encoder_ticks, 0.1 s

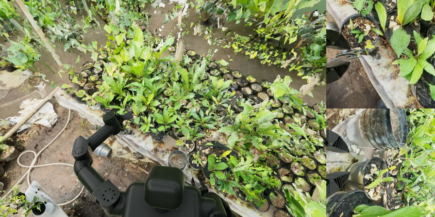R joints 42 -53 30 -113 -25 -20 -29, 246 -228 108, 88 21 -43, 24 -97 0, 37. L joints -80 54 -87 -85 19 54 -52, 565 363 225, 22 -4 -98, -87 -46 -17, 23. Camera -86 -2 1504, 56 4 -83, 8 -100 1
2526,1444,2390,760,1760,1821,1724,37,1139,2657,1057,1083,2262,2663,1459,23

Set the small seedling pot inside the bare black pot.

done
